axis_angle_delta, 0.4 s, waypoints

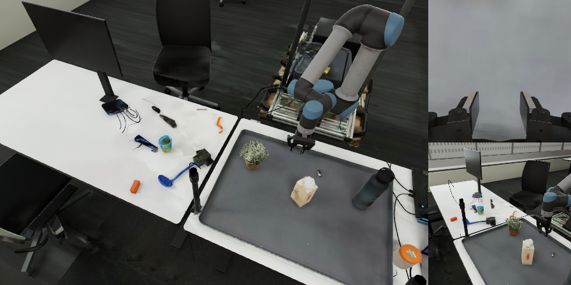R 376 -16 86, 0 0 -100, 14 -99 0, 38. Camera 1311 -62 1138, -59 -26 -77, -41 91 0

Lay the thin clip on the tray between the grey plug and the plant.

position: -5.0 -19.2 1.4; rotation: -0.01 0.00 -1.00 23.5; gripper: 3.8
